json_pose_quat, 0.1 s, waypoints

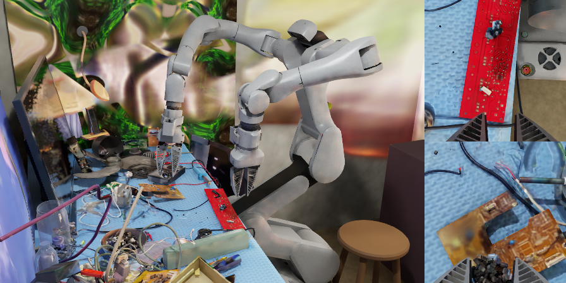R 560 10 90, 18 18 -97, 91 -41 9, 40. L 395 339 131, 1 -17 -98, -100 -4 0, 27. Camera 965 1626 817, -32 -88 -34, -94 34 0
{"right": {"position": [0.560, 0.010, 0.090], "rotation": [0.027, -0.829, -0.544, -0.128], "gripper": 0.040}, "left": {"position": [0.395, 0.339, 0.131], "rotation": [0.061, 0.718, -0.690, 0.062], "gripper": 0.027}}

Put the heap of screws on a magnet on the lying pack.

{"right": {"position": [0.550, -0.018, 0.097], "rotation": [0.023, -0.788, -0.606, -0.106], "gripper": 0.000}, "left": {"rotation": [0.064, 0.717, -0.692, 0.062], "gripper": 0.028}}
